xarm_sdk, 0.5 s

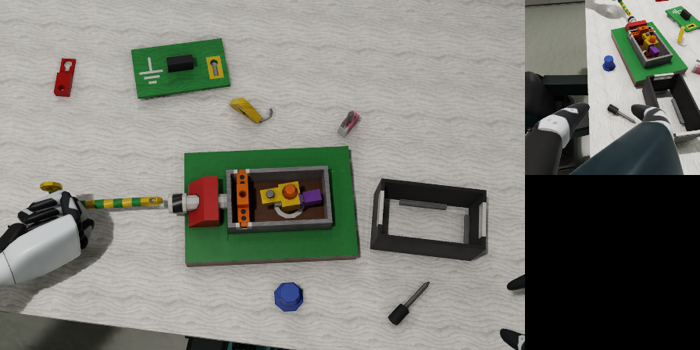R 352 -258 225, 8 79 -61, 99 -11 -1, 45, tips -6 60 201, 1 119 199, -12 80 139, -35 88 135, -57 99 133. L 445 308 81, 85 17 -50, 19 -98 -1, 14, tips -14 91 187, -7 159 172, 5 111 123, 28 117 119, 51 127 115. Camera 196 -3 1006, 33 5 -94, 14 -99 0
right.set_servo_cartesian([352.1, -257.9, 225.2, -178.9, -52.2, 82.8])
right.set_gripper_position(399)
right.move_thumb(-5.6, 59.8, 201.5)
right.move_index(0.8, 118.5, 198.6)
right.move_middle(-12.1, 80.1, 138.5)
right.move_ring(-34.9, 88.4, 134.6)
right.move_little(-57.3, 99.3, 133.4)
left.set_servo_cartesian([444.8, 307.7, 80.9, -178.8, -60.0, 10.1])
left.set_gripper_position(127)
left.move_thumb(-14.4, 90.8, 186.7)
left.move_index(-6.9, 158.5, 172.2)
left.move_middle(4.9, 111.1, 123.3)
left.move_ring(28.0, 117.3, 118.8)
left.move_little(51.3, 127.2, 115.1)

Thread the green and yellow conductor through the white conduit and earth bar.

right.set_servo_cartesian([352.2, -258.0, 224.9, -178.9, -52.1, 82.7])
right.set_gripper_position(450)
right.move_thumb(-5.7, 60.7, 201.4)
right.move_index(0.7, 118.2, 198.5)
left.set_servo_cartesian([444.2, 306.9, 81.1, -179.3, -60.2, 9.7])
left.set_gripper_position(0)
left.move_thumb(-14.4, 90.7, 186.6)
left.move_index(-6.9, 158.2, 172.2)
